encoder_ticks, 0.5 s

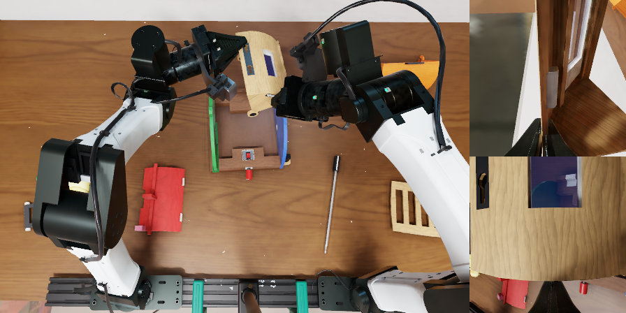R joints 22 91 85 -49 -23 27, 357 -43 247, 36 55 -75, 14 -83 -54, 0. L joints -11 112 70 43 56 89, 479 26 265, 41 -91 1, 1 0 -100, 3. Camera 63 34 786, 32 0 -95, 1 -100 0
2296,3086,3019,1488,1788,2353,0,1924,3319,2845,2537,2683,3058,3

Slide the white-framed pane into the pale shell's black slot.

2293,3093,3027,1483,1784,2350,0,1925,3320,2846,2537,2692,3056,0
